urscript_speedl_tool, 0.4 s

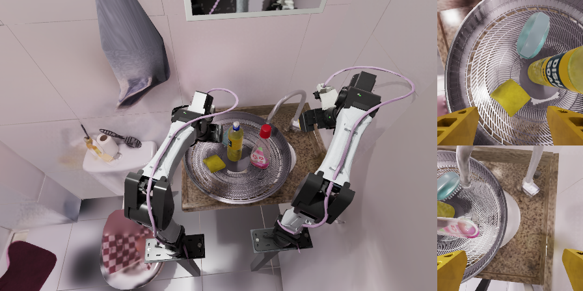R 317 631 499, -11 85 51, 98 0 20, 87. L -47 730 514, 18 89 42, 98 -13 -14, 61. Camera 930, -1 84 54, 100 1 0

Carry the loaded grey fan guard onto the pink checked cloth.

speedl(in_tool([0.000, 0.000, 0.000, 0.00, 0.00, 0.00]), a=5) # right
rq_move(16) # right
speedl(in_tool([0.015, -0.109, 0.045, -0.05, -0.29, 0.02]), a=5) # left
rq_move(88) # left
